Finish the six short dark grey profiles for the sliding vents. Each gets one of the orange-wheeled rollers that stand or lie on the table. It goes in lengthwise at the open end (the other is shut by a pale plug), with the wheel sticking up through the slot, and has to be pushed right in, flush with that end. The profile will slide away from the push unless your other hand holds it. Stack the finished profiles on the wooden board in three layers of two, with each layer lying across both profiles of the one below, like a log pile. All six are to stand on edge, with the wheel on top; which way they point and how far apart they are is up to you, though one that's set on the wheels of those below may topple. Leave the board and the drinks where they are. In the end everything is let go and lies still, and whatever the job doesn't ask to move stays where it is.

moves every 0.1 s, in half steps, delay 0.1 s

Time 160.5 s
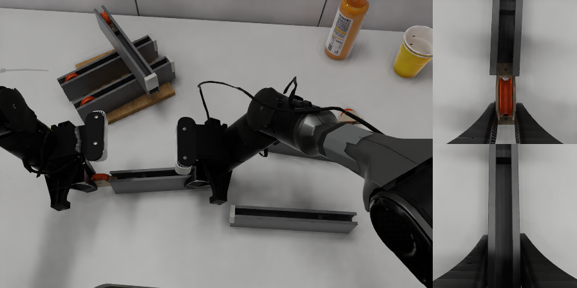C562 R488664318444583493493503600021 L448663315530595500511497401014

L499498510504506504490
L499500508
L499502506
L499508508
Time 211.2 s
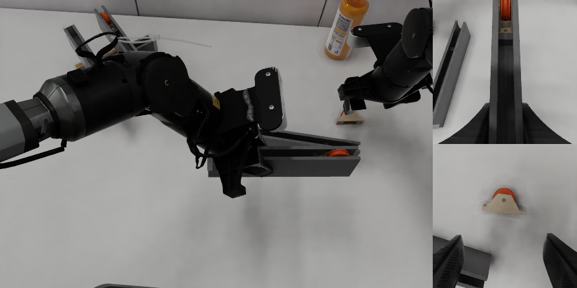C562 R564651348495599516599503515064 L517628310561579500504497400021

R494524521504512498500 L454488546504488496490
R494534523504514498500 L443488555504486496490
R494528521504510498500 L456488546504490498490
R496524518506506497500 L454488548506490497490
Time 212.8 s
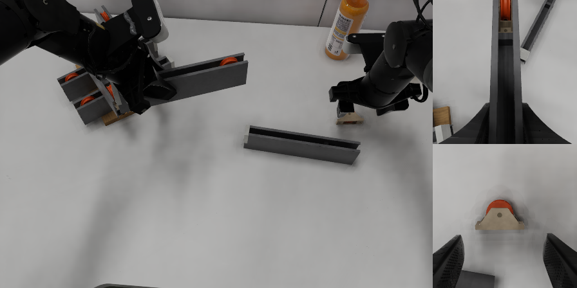C562 R564659350498599515600501504064 L482627341559579517531497405021

R495500510 L453494554504488498490
R497498508 L445492561504486498490
R497498506 L456492550504490500490
R499498506 L455492552504490500490
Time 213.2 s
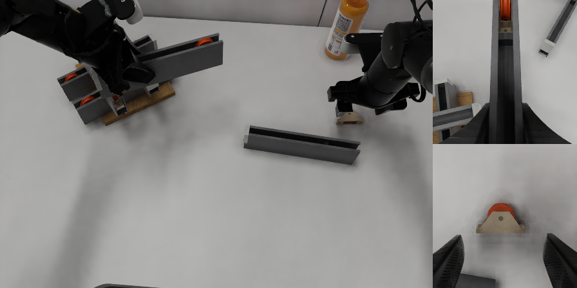C562 R564659351499599516600501504064 L473627349558579521538497407021

R499498506 L451494557504488500490
R499498506 L441494562502486500490
R499498506 L454496548502488500490
R499498506 L452494550504488500490
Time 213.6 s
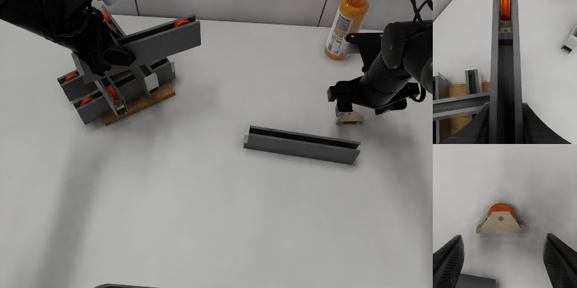C562 R564659351499599516600501504064 L465627357556579525544497410021

R498498504 L447494555504488502490
R498498504 L439494564504488502490
R498498504 L452496550502490502490
L454500546502488500490
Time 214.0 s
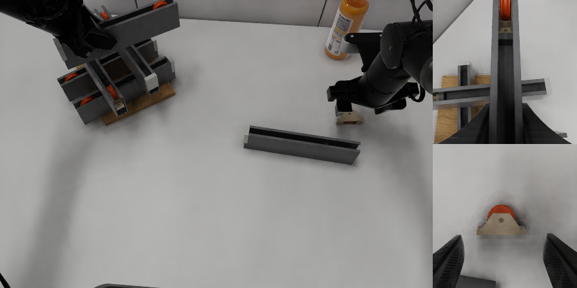C562 R563659351499599517600500504064 L456627365554579529549498413021

L458500542502488500490
L462500542502490500490
R498496502 L465498539502490500490
L474498528502492502490
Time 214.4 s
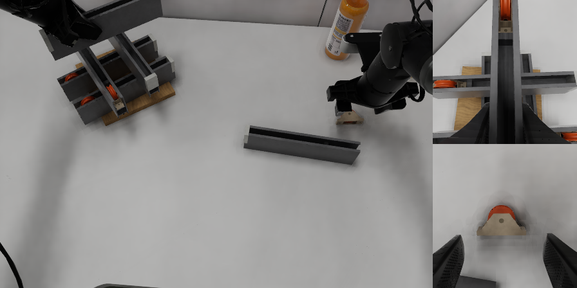C562 R563659351499599517600500504064 L450628371553579531554497416021

L484504520502494502490
L489510515
L493512515
L493514515
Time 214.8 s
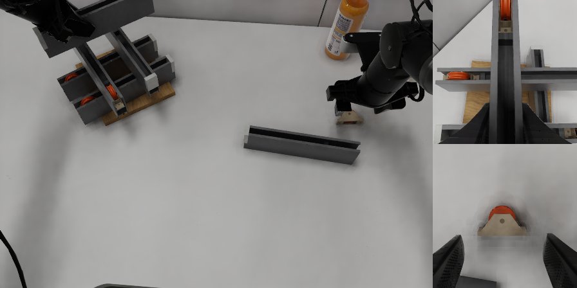C562 R563659351499599517600500504064 L447630373552580531556496417021

L495510514
L495510514506498499490
L497510512506496499490
L499510512506496499490
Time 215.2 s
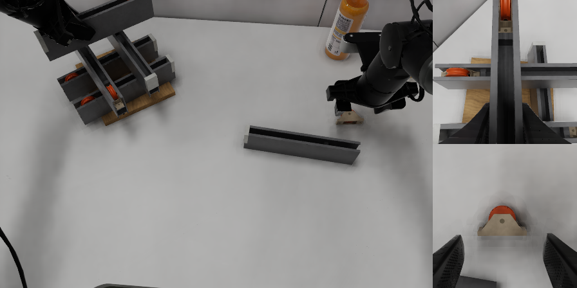C562 R563659351499599517600500504064 L446633373552580531555496417021

L499506512506498499490
L501500512506498499490
L501496512
L501496510
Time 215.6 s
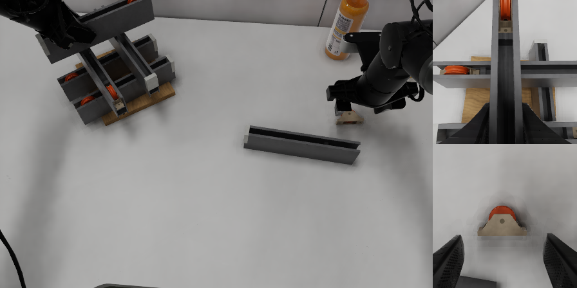C562 R563659351499599517600500504064 L446634373552580531556496417021

L499496510
L499496510
L499496512
L501496512
L501494512
L501494512
L501494512
L501494512506496499490
L501496512
L499496510
L501496506
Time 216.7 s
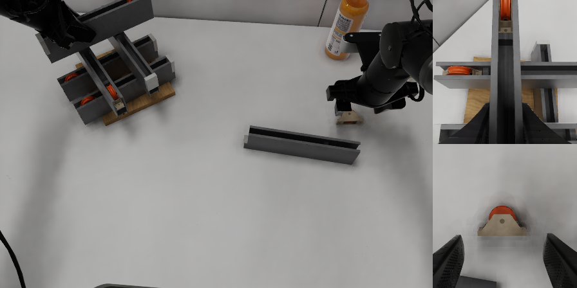C562 R563659351499599517600500504064 L446634374551579532556497417021

L501496506
L501496506
L501496506
L501496506
L501496506
L501496506
L501496506
L500496504
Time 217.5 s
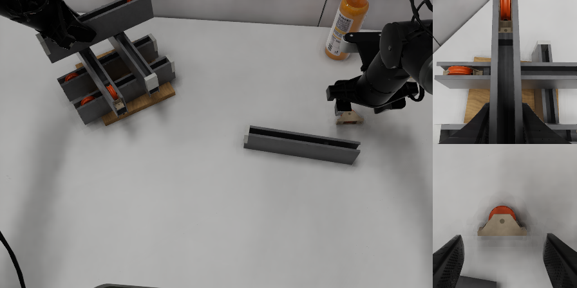C562 R563659351499599517600500504064 L446634374551579533557497418021

L500496502
hold
L500496500
L500496502
L500498502
L500502500
L500508500
L500512500
